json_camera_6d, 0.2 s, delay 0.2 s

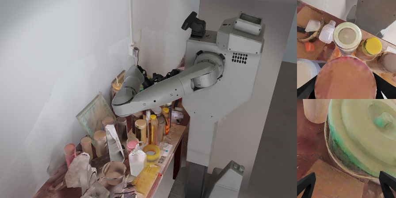R 41 -92 2235, -73 36 58, 3 -83 56, 90. L 43 -35 1979, 56 66 50, 7 56 -82, 70. Camera 1373, 0 -83 -56
{"right": {"position": [0.041, -0.092, 2.235], "rotation": [-0.681, -0.423, -0.598, 0.026, -0.830, 0.557], "gripper": 0.090}, "left": {"position": [0.043, -0.035, 1.979], "rotation": [0.826, -0.497, -0.266, 0.075, 0.564, -0.823], "gripper": 0.070}}

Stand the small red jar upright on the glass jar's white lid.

{"right": {"position": [0.041, -0.092, 2.235], "rotation": [-0.681, -0.423, -0.598, 0.026, -0.830, 0.557], "gripper": 0.089}, "left": {"position": [0.050, -0.012, 1.987], "rotation": [0.834, -0.489, -0.257, 0.079, 0.566, -0.820], "gripper": 0.054}}
